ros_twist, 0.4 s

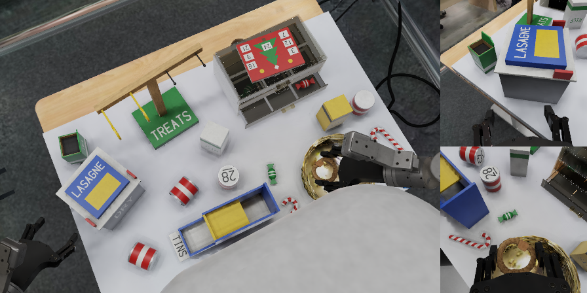R 206 -253 120, 47 55 -69, 76 -65 0, 55. L 340 306 87, 56 -66 -50, -77 -64 -1, 72. Camera 123 31 1012, 24 -12 -96, -44 -90 0

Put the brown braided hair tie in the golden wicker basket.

right_twist: {linear: {x: 0.008, y: -0.047, z: -0.123}, angular: {x: -0.01, y: -0.01, z: -0.17}}
right_gripper: {position: 0.014}
left_twist: {linear: {x: 0.000, y: 0.000, z: 0.000}, angular: {x: 0.00, y: 0.00, z: 0.00}}
left_gripper: {position: 0.072}
